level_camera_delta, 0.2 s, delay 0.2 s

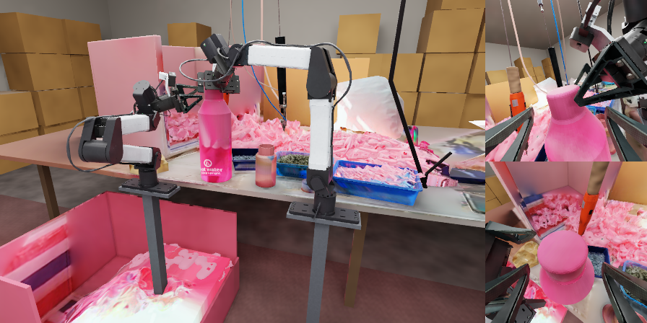R -96 91 1075, -24 43 87, 97 6 24, 98. L -169 104 1084, 94 -27 19, 26 23 -94, 98. Camera 447, 0 32 95, 100 0 0

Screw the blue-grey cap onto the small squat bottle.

R568489472491484486501 L508460500506492491500
